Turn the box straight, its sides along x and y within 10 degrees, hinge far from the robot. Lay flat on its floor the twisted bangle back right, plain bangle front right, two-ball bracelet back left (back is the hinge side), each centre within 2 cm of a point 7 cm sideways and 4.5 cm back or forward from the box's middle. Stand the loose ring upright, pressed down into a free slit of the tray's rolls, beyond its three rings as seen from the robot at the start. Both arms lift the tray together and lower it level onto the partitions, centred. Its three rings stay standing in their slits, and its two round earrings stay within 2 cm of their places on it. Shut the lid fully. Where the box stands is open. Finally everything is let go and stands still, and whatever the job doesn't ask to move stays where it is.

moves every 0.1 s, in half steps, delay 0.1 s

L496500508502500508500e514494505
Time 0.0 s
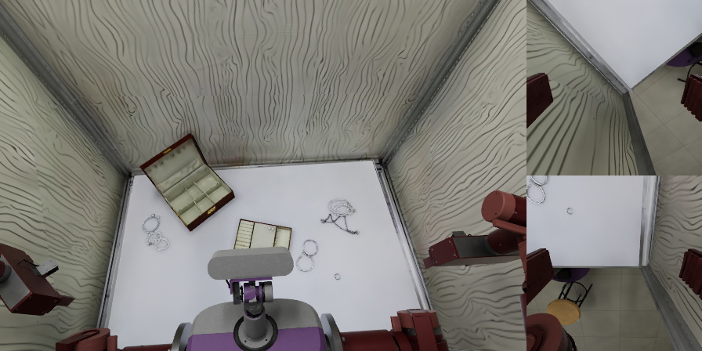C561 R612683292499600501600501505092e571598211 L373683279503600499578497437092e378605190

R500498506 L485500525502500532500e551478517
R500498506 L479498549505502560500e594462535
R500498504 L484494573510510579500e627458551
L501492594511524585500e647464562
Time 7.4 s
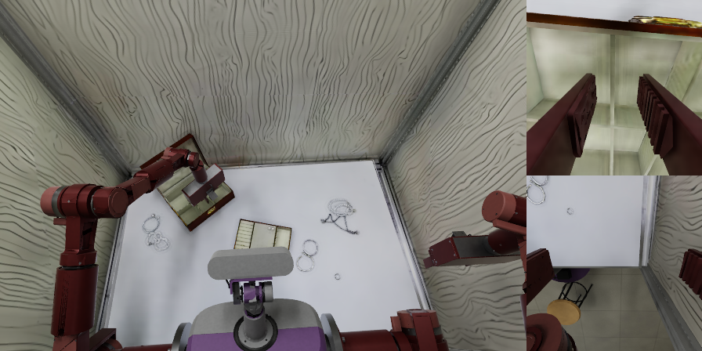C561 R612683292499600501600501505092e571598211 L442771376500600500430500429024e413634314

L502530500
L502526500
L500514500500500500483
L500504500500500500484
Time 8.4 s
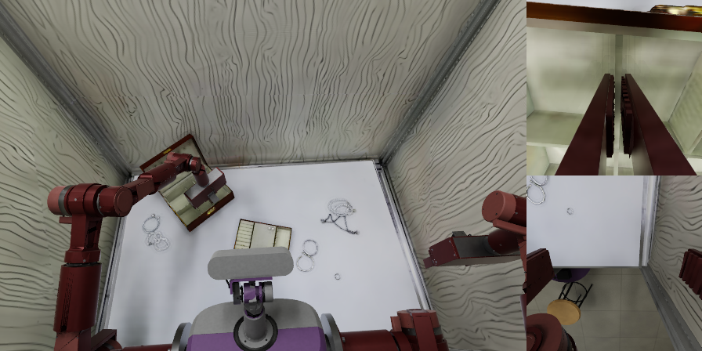C561 R612683292499600501600501505092e571598211 L443776376500600501428501430004e414637315

L499498474498510500497
L499498474498510500497
L499500474500508500497
L501498474500508500497
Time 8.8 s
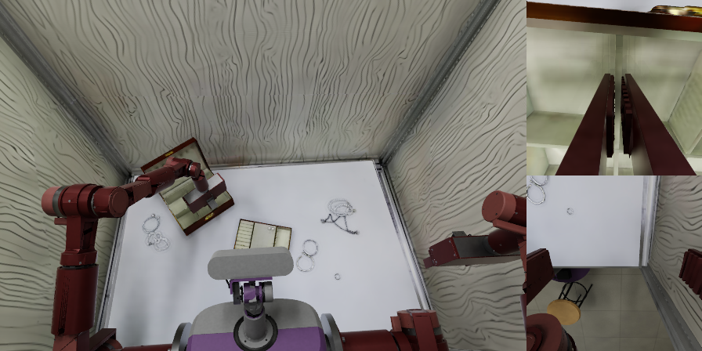C561 R612683292499600501600501505092e571598211 L442776370500600500423500436004e413634314

L499498474500508500497
L499500474500510500497
L499500476500512500497
L499500474500512500497
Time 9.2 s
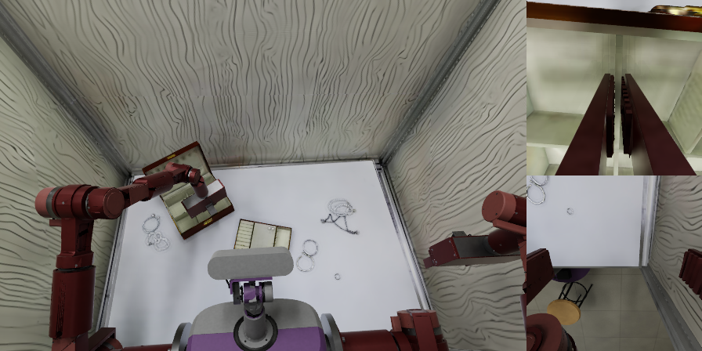C561 R612683292499600501600501505092e571598211 L442776364499600500419500442004e412631312

L499498474500512500497
L499498474500512500497e484490495
L499500474500512500497e484492495
L497500474500516500497
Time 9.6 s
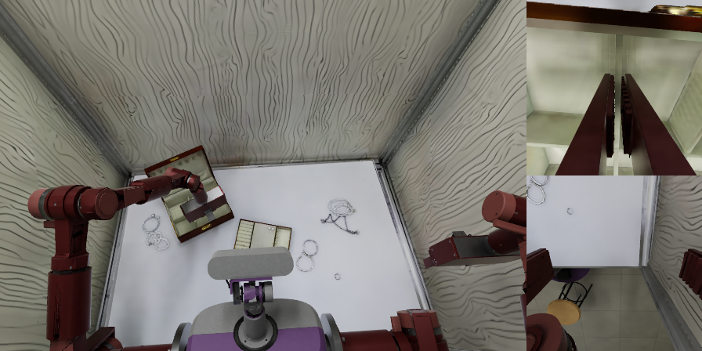C561 R612683292499600501600501505092e571598211 L442776359499600501414500449004e410629310

L497498474500518500497
L495500474498520500497
L495500476500522500497
L493500478500530500497
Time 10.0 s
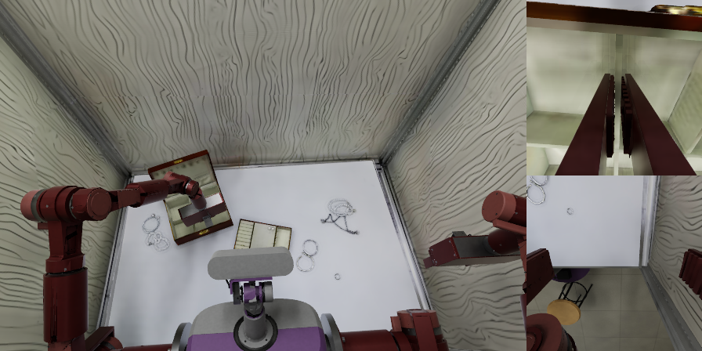C561 R612683292499600501600501505092e571598211 L442776353499600500408500460004e408627309

L491498479500536500497
L489498489500534500497
L488500497500534500497
L494500500500518500517
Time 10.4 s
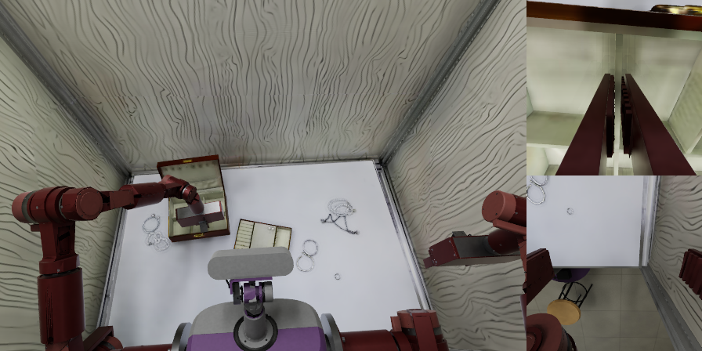C561 R612683292499600501600501505092e571598211 L440776349499600500401499483004e405626309

L500500500500506500517
L500500500500502500505
hold
hold
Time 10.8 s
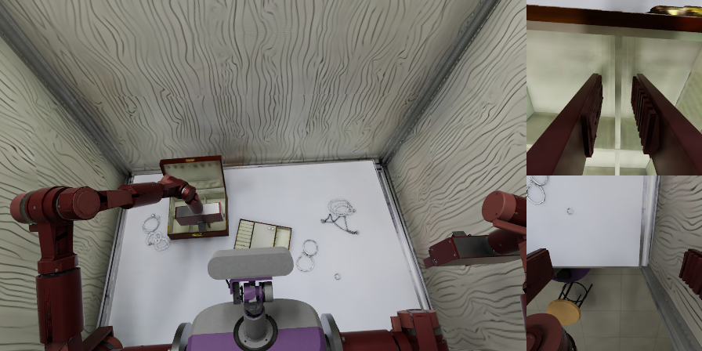C561 R612683292499600501600501505092e571598211 L439776349499600500401499488020e403626309

hold
L500488500
L500476500
L500472502
L500474502
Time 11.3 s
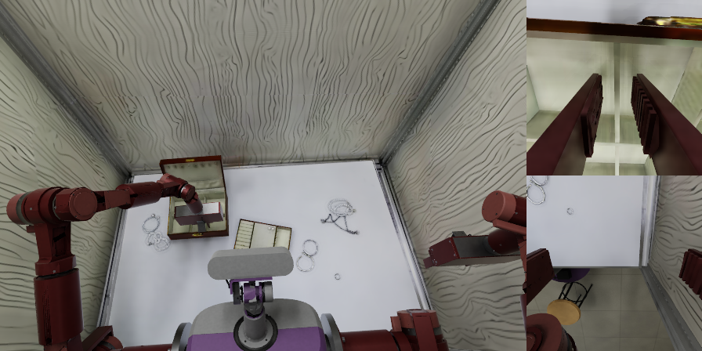C561 R612683292499600501600501505092e571598211 L439774349499600500401499489020e403624308

L500474502
L500472500
L500472500
L500472502
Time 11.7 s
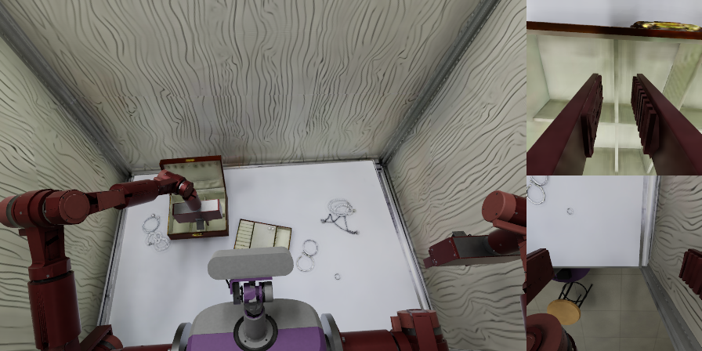C561 R612683292499600501600501505092e571598211 L439768349499600500401499489020e402621305

L500474502
L500486500
hold
hold
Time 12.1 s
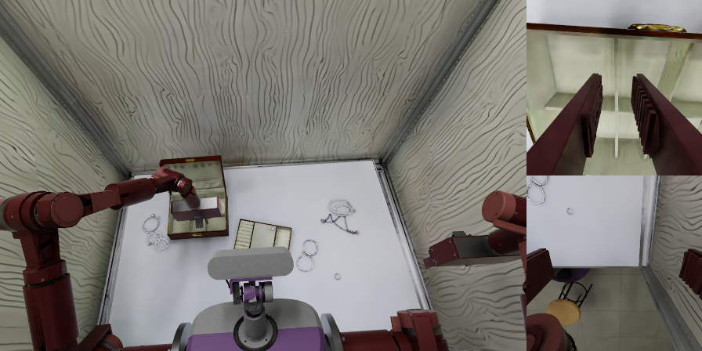C561 R612683292499600501600501505092e571598211 L439764349499600500401499489020e401619303

hold
L498500502e496500500
L490500503500502500500e496500500
L480500505498506500500e494498498
L470500506498508500500e494498498
L459498510500510502500e492496496
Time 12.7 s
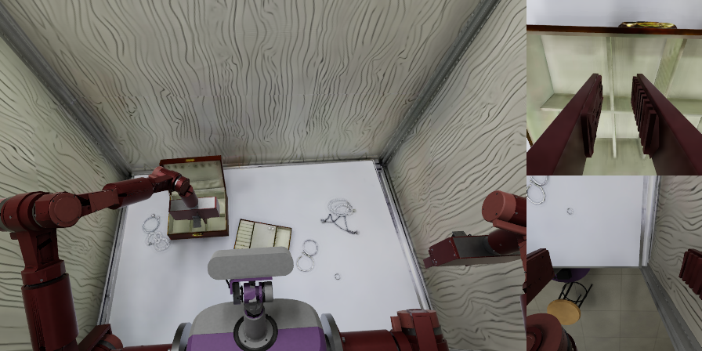C561 R612683292499600501600501505092e571598211 L437764349500600499400500493020e400619303

L453498511498514502500e490496495
L447498511498514502500e490496495
L441496513498514502500e488494493
L435494512498518502500e486494493
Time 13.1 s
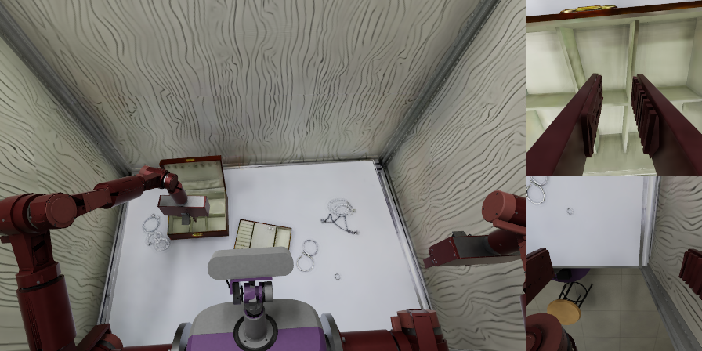C561 R612683292499600501600501505092e571598211 L426763352498600498400498504020e398618301

L431494512498518500500e484494491
L429492512498520500500e484494491
L429490512500520500500e484494491
L429490510500520498500e484494491
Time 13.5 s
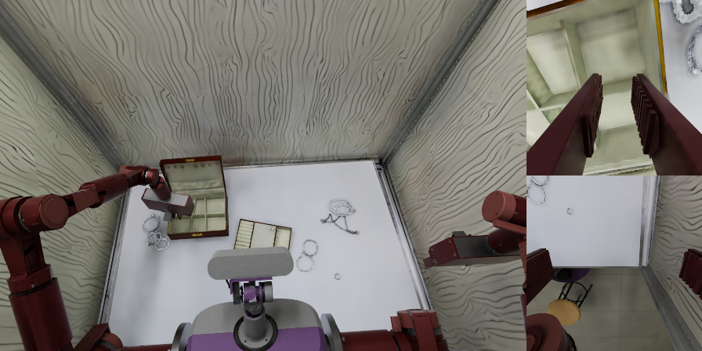C561 R612683292499600501600501505092e571598211 L411762354497600497402498520020e395617300

L427490510498520498500e484496491
L427488510500518498500e484496491
L429488508502518498500e483494489
L434486506502518498500e482496491
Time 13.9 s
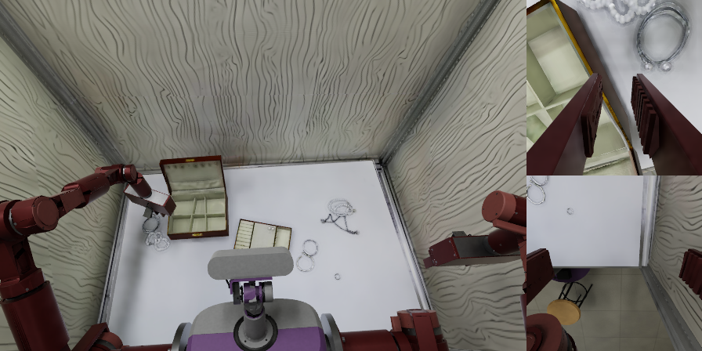C561 R612683292499600501600501505092e571598211 L395760356499600497407500536020e392616298

L438488505500518498500e484496491
L442488505502516498500e486498493
L446488503502514500500e488496493
L452488503502514500500e488498493
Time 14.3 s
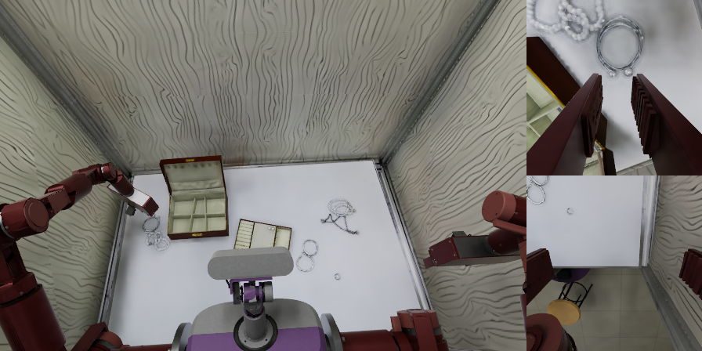C561 R612683292499600501600501505092e571598211 L382757357500600499413500549020e389615296

L460492502502512498500e490498495
L468494500502508498500e492500496
L478494501502506500500e494500498
L488496501e496500500
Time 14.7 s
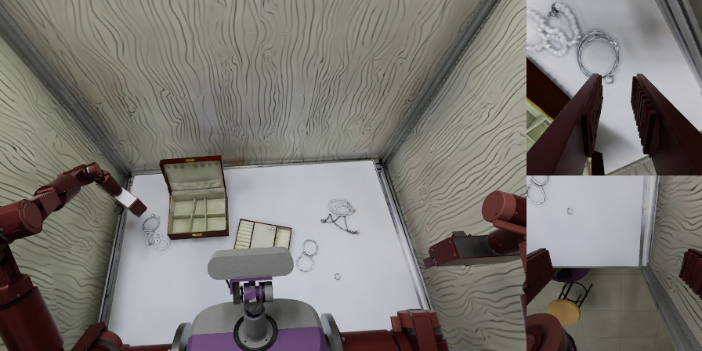C561 R612683292499600501600501505092e571598211 L374755358500600500417500556020e387614295

L494500500e498502500
hold
hold
hold
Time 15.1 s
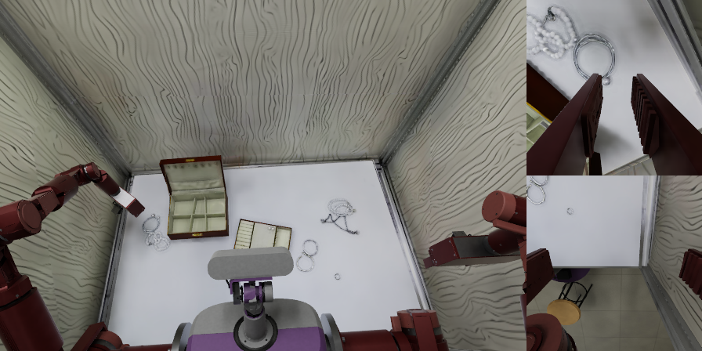C561 R612683292499600501600501505092e571598211 L373755358500600501418500557020e386614294

hold
R498504502498498498500e500498504
R491516510492490494500e499494516
R483530517487480487500e498490532
R475544523481470481500e496488542
R464554526477462477500e495488554
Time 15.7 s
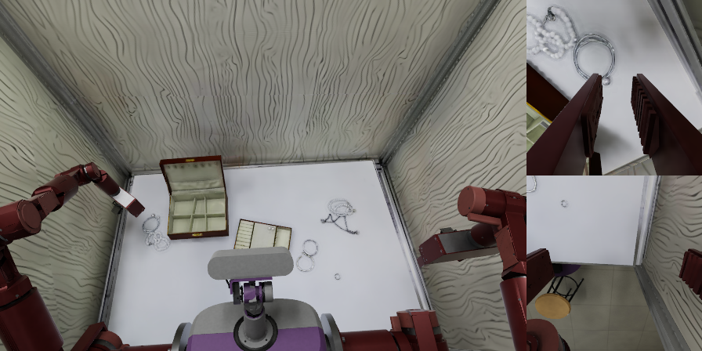C561 R610687295507600494599494516092e570597216 L373755358500600501418500557020e386614294

R456564530475454475500e492488564
R448572529475448477500e490490570
R439576525475444479500e488494573
R433578518475440481500e486496573
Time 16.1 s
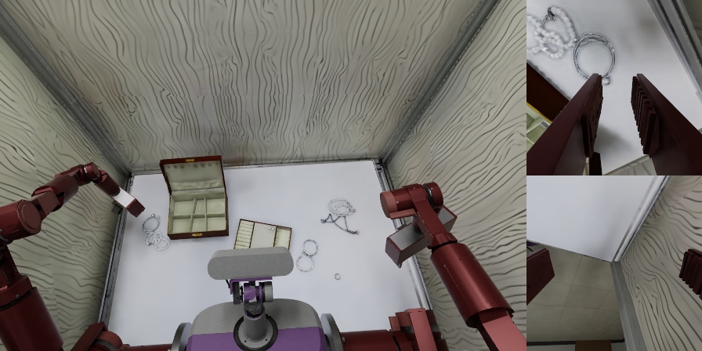C561 R600701302529594483584483552092e569594230 L373755358500600501418500557020e386614294

R427578512477440485500e486500571
R426576506478444491500e486502567
R430568498482450495500e487504559
R438556493486458497500e489506547
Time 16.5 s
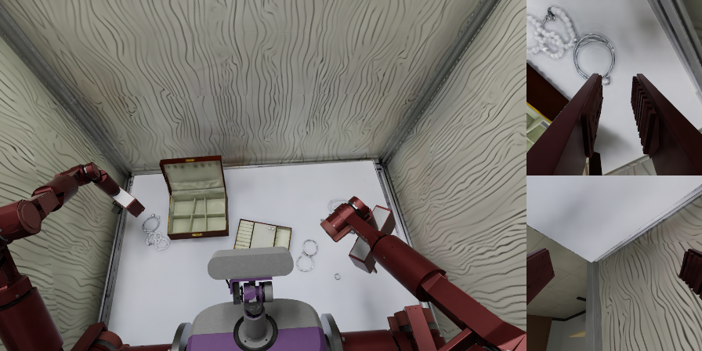C561 R584718304546588485552487584092e566594245 L373755358500600501418500557020e386614294

R452542491488468497500e490506537
R470524492492482500500e493504524
R488510495498494500500e498502508
hold
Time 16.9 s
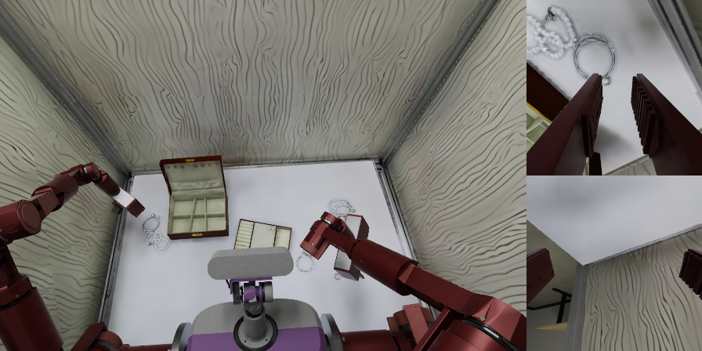C561 R575725303549586488534493594092e564595251 L373755358500600501418500557020e386614294

hold
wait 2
R500504504498496500500e504500508
R499514516496486502500e511500527
R496530528494472504500e521500549
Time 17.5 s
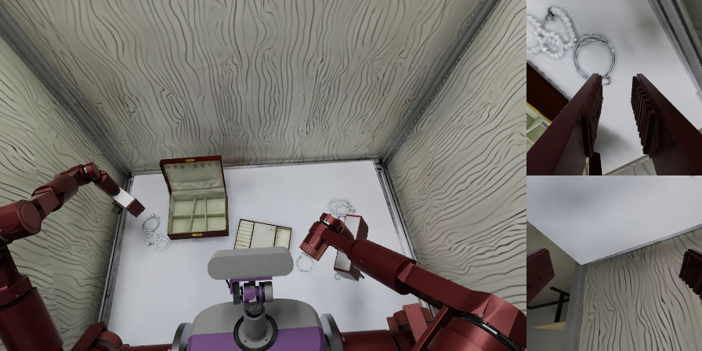C561 R575726304550586489531494595092e565595254 L373755358500600501418500557020e386614294

R488548537490460507500e528504572
R478562543485450511500e535512592
R464574542483444515500e540520604
R446584537483440521500e544530611
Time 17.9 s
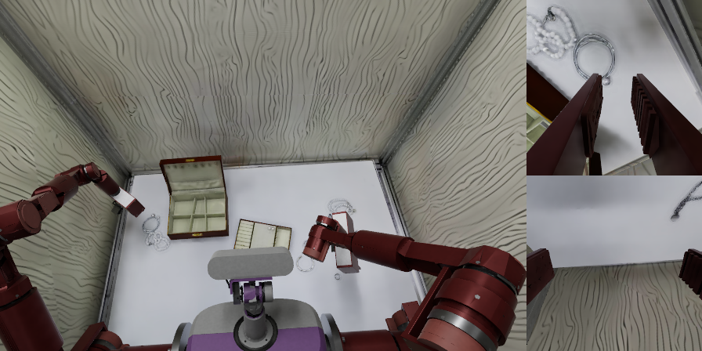C561 R572737313546589498498503600092e571597270 L373755358500600501418500557020e386614294

R432590526483438525500e548540613
R419590513482438529500e548548611
R410584501484440531500e546556603
R408572489486446531500e545558593
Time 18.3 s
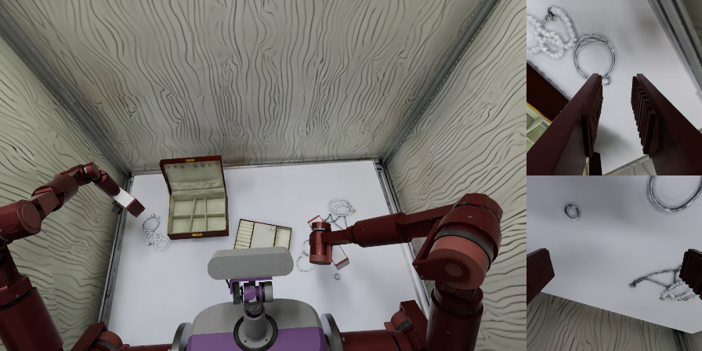C561 R556756318527596505451509587092e581606293 L373755358500600501418500557020e386614294

R415560481486454531500e540558578
R427546478488464527500e533550562
R443530479493474522500e526540544
R467516486497484512500e515524525
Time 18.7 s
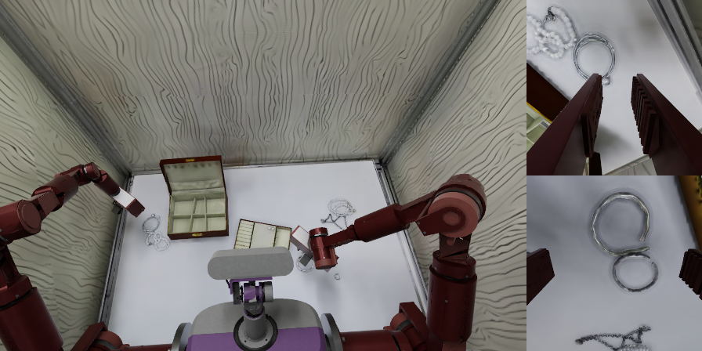C561 R539768315505600502425502566092e588617308 L373755358500600501418500557020e386614294

R488506495500494504500e506510508
hold
hold
hold
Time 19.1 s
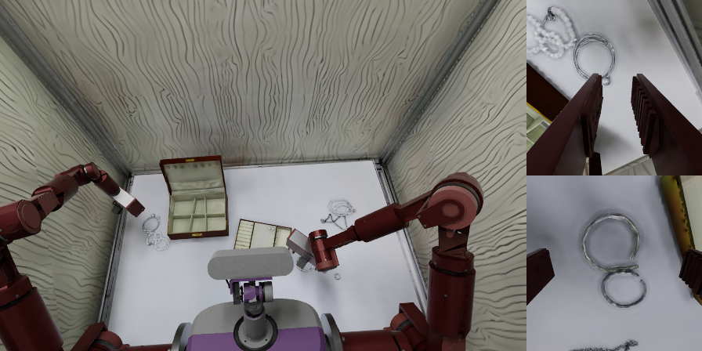C561 R536769314501600501421500562092e590619311 L373755358500600501418500557020e386614294

hold
R500500500500500500460
R500500500500500500460
R500500500500500500460
R500500500500500500463
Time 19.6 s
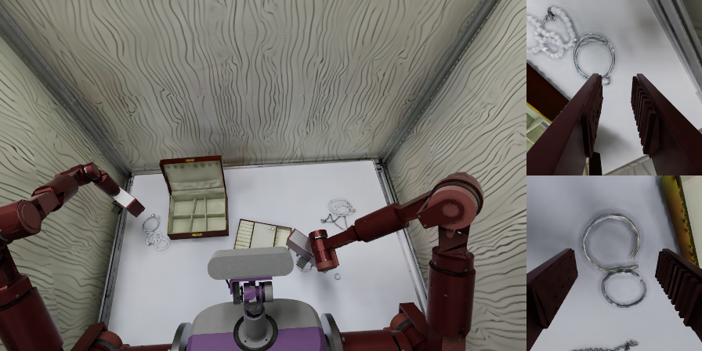C561 R536769314501600501421500562047e590619311 L373755358500600501418500557020e386614294

R500500500500500500481
R500500500500500500494
hold
hold
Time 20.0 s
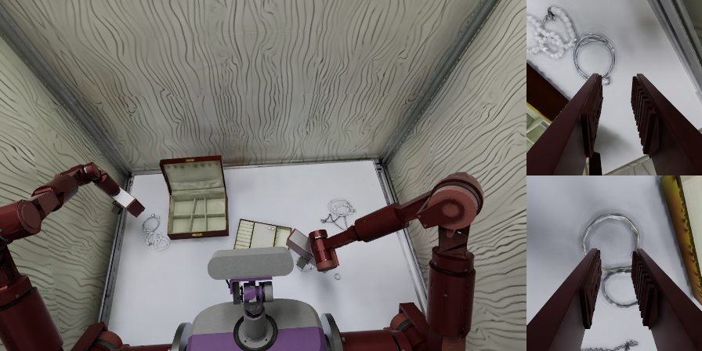C561 R536769314501600501421500562021e590619311 L373755358500600501418500557020e386614294

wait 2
R494508504500498500500
R488518507500494500500
R488522507500492500500
R488522505498492500500
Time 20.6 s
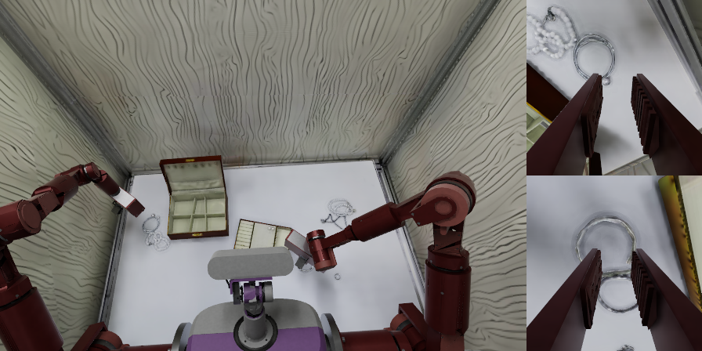C561 R535771314501600501419500559020e588621313 L373755358500600501418500557020e386614294

R486520507498492500500
R486520507500492500500e473512509
R488522505e471510508
R492522504500496500500
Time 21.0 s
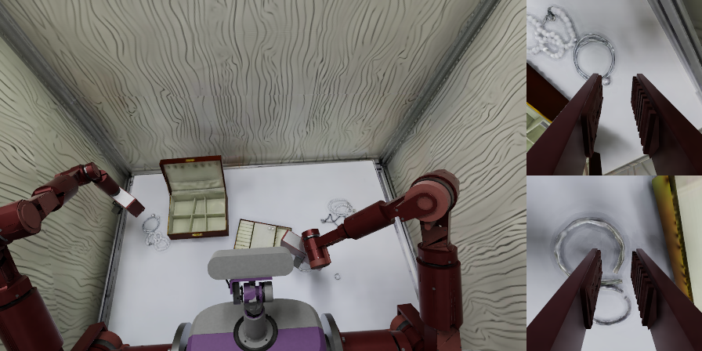C561 R532776316501600500416500555020e583625316 L373755358500600501418500557020e386614294

R496522502
R498522500
R500518500
R500514500
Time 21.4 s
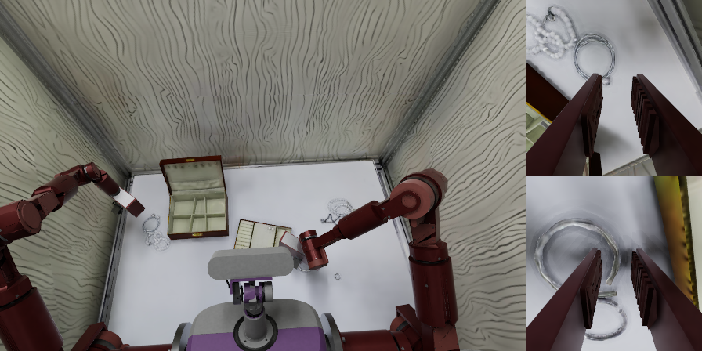C561 R531780316500600500415500553020e580627318 L373755358500600501418500557020e386614294

R500510500e505514512
R500506500e509514513
R500504500500500500479
R500502500500500500479
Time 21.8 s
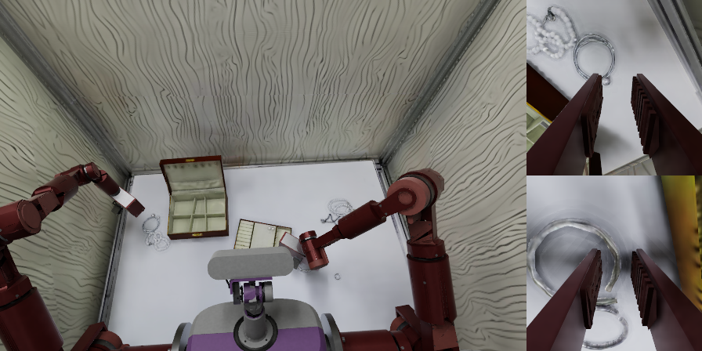C561 R531782316501600500415500553013e580629320 L373755358500600501418500557020e386614294

R500500500500500500494
R500498500500500500494
R500500500500500500494
R498488500
R498476500
R498472502
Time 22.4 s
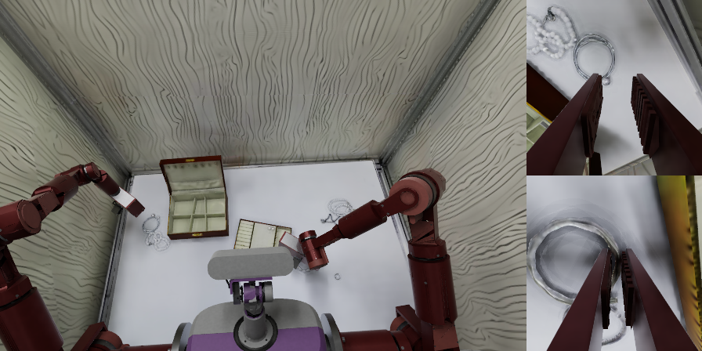C561 R530781317500600500415500553006e581629319 L373755358500600501418500557020e386614294

R498472500
R496472500
R494472502
R494472504
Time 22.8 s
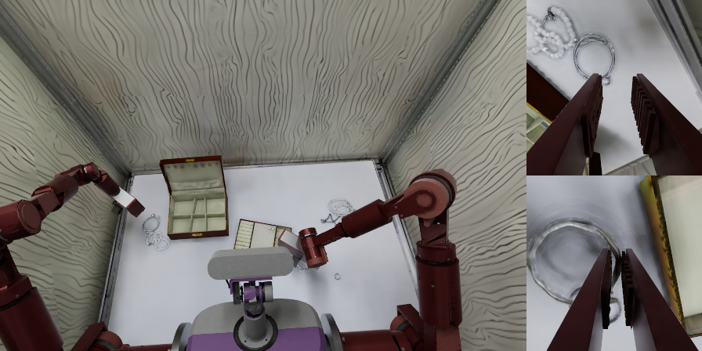C561 R529775317500600501415500553006e585626317 L373755358500600501418500557020e386614294

R494474502
R496482500
R498494502
hold
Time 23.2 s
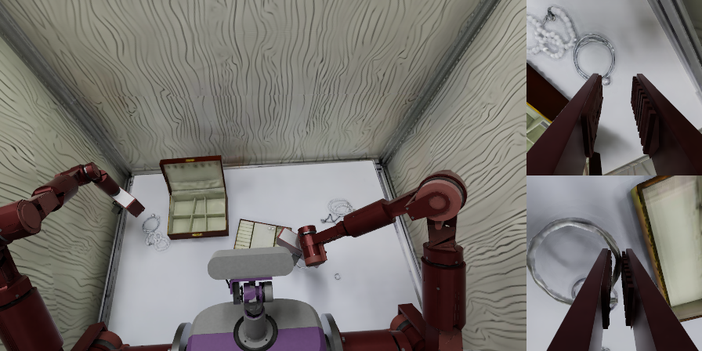C561 R529770317500600500415500553006e587624315 L373755358500600501418500557020e386614294

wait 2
R488498505502496500494e496504504
R451498519504484504494e485518515
R404496537506472508494e472540530
R363492548509464513494e462560542
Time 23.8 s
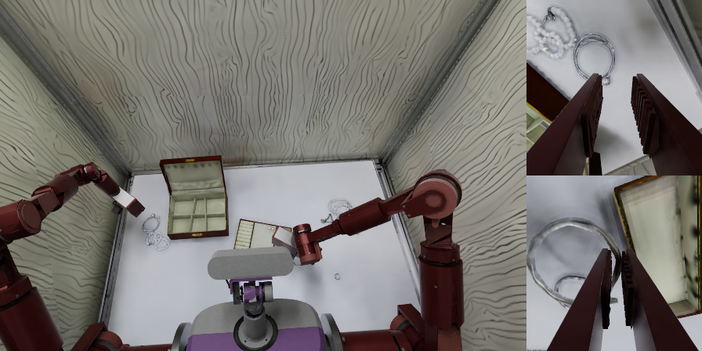C561 R521770320498600503411497546006e584628318 L373755358500600501418500557020e386614294

R333486557513460515494e451576545
R314478560515458517494e443590547
R308470561515460517494e440602543
R318466560515466517494e436608534
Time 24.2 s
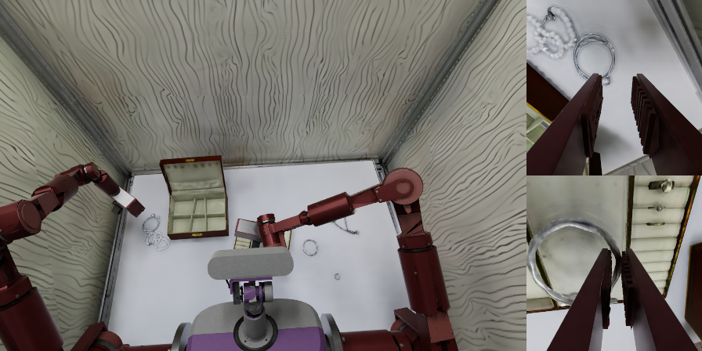C561 R484765334485598511402483514006e574644327 L373755358500600501418500557020e386614294

R338466561511474515494e436612526
R364472563507482510494e439610517
R397484556506488506494e444602507
R429498548502492504494e452590499
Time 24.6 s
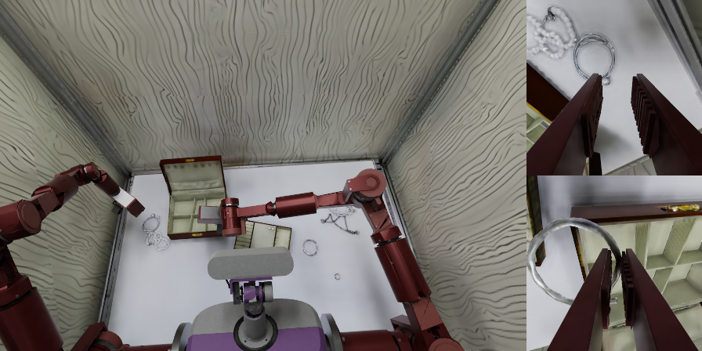C561 R451758348473595516404474494006e561667332 L373755358500600501418500557020e386614294

R454508539e462572496
R472512528496498500494e468554492
R487510513e480532495
R496504504e492512498
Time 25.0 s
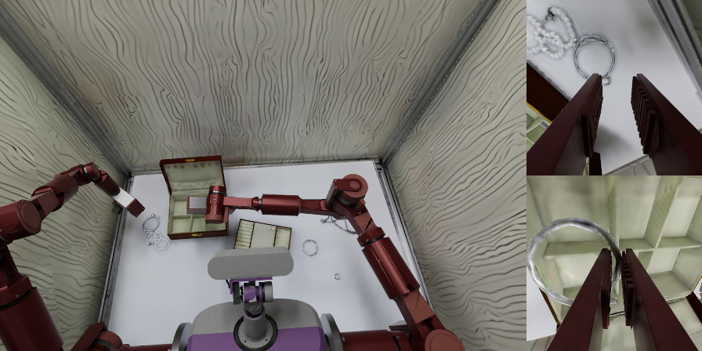C561 R442759356472595514404473490006e553681332 L373755358500600501418500557020e386614294

hold
hold
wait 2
R499504512500498498494
R499506522502496498494
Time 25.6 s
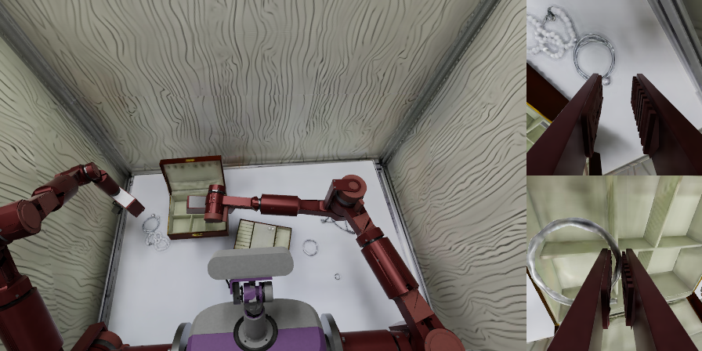C561 R442760357472595514404473490006e553682331 L373755358500600501418500557020e386614294

R497506524
R497508526500496500494
R497508526
R497508526500496500494
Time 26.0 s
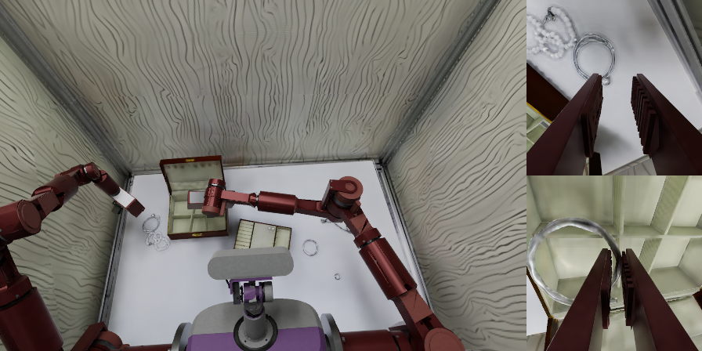C561 R442761363473595514404475487006e551684331 L373755358500600501418500557020e386614294

R497506526e490522495
R497506524500496500494e490522495
R499514520
R499516518
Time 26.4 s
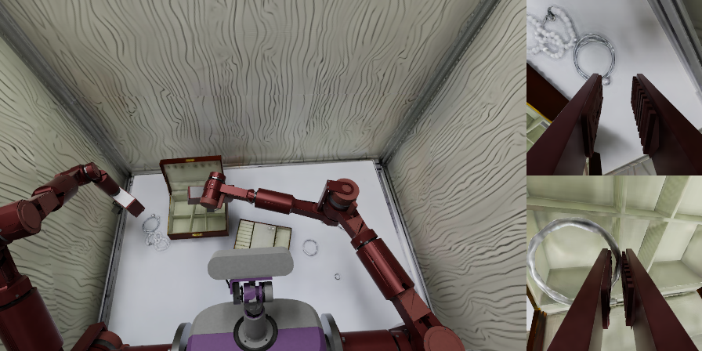C561 R441763368472595513405474484006e548687330 L373755358500600501418500557020e386614294

R501520510
R504524504
R502524502
R500526500
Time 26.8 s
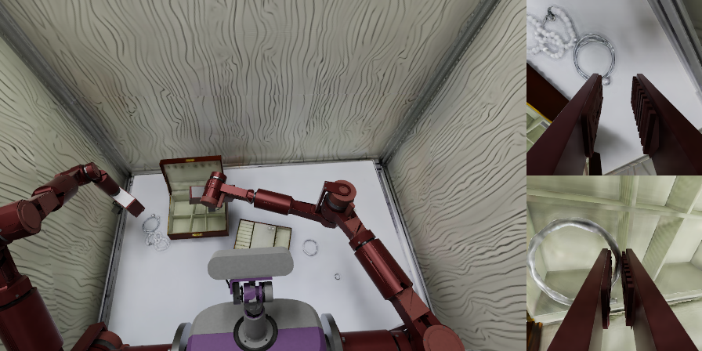C561 R441767370472595513405474484006e547689329 L373755358500600501418500557020e386614294

R500526500e502528498
R500526500e502530498
R500526500
R500524500
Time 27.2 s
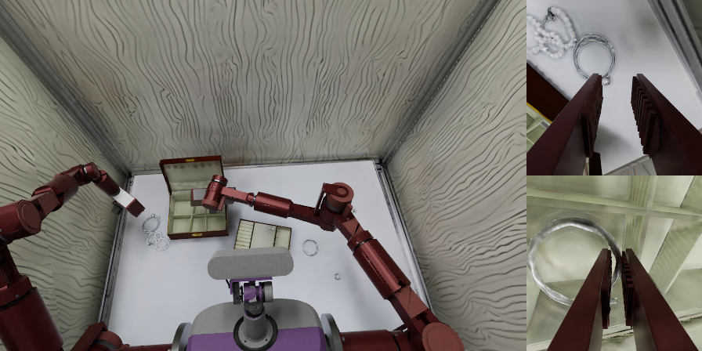C561 R441773370472595513405474484006e547694329 L373755358500600501418500557020e386614294

R500522500
R500518500
R500514500
R500512500
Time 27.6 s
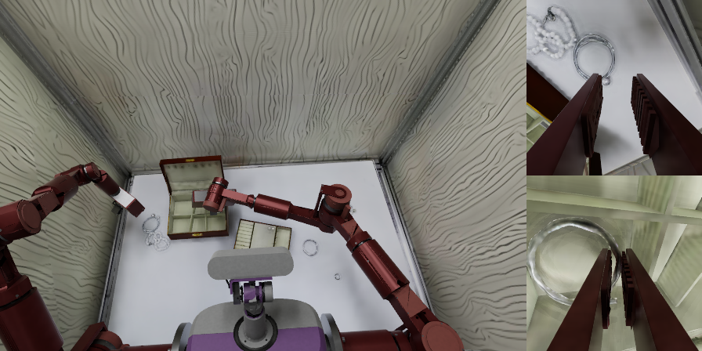C561 R441777370472595513405474484006e547697328 L373755358500600501418500557020e386614294

R502506500502498500514e504518500
R504502500502498500505e506518500
R506492500
R506480498
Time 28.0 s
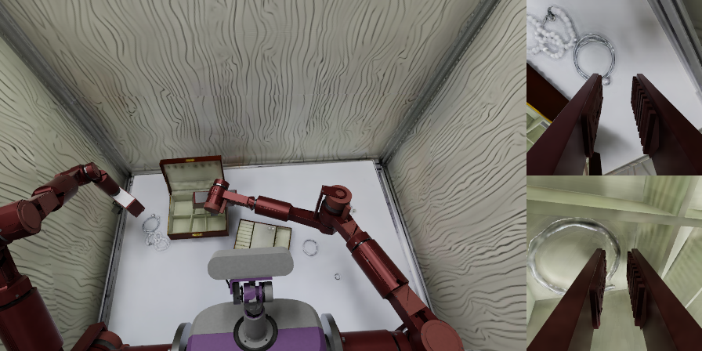C561 R442778370472595514405474483013e548699328 L373755358500600501418500557020e386614294

R506474500
R508474504
R508474504
R508474504
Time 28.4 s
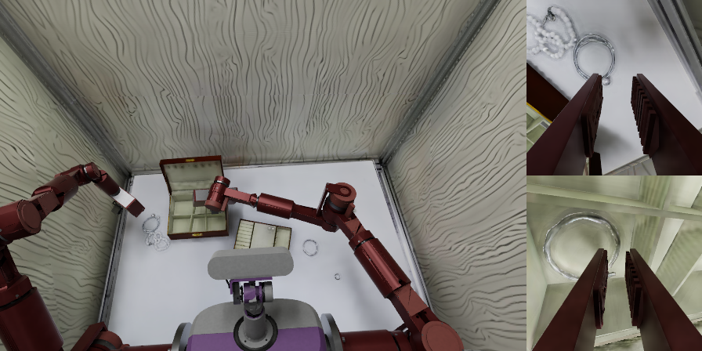C561 R443773370472595514405474482011e550697330 L373755358500600501418500557020e386614294

R508480504
R506480500500502500508
R504474496500502500508
R502472496e506498502
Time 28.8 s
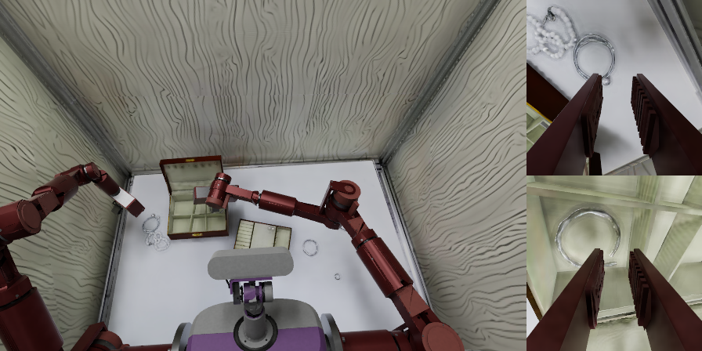C561 R444768370472595514405474483018e551694331 L373755358500600501418500557020e386614294

R502474496e506500502
R502480496
R502490498
hold
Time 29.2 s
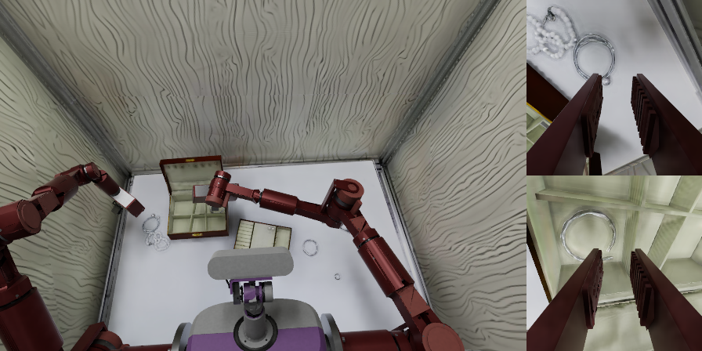C561 R445763369472595514405474483019e552693331 L373755358500600501418500557020e386614294

hold
hold
R504498500502496500500e506496502
R512490501506490498500e520484509
R526480499512482497500e535466516
